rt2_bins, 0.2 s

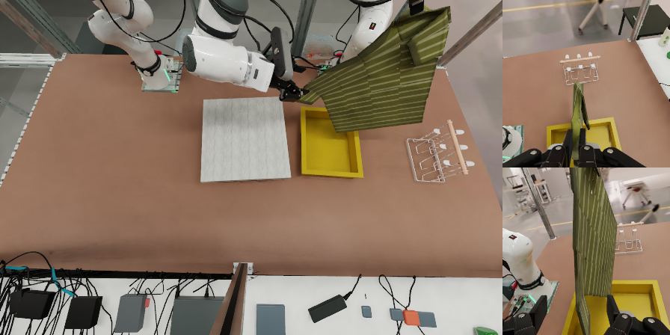R 392 184 451, -22 86 -45, 97 13 -22, 70. L 391 357 664, 12 60 -79, 98 -19 0, 11. Camera 839 25 936, -32 0 -95, -1 100 0

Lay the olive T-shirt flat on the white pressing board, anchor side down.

0 126 135 125 129 127 127 51 128 128 128 128 128 128 255
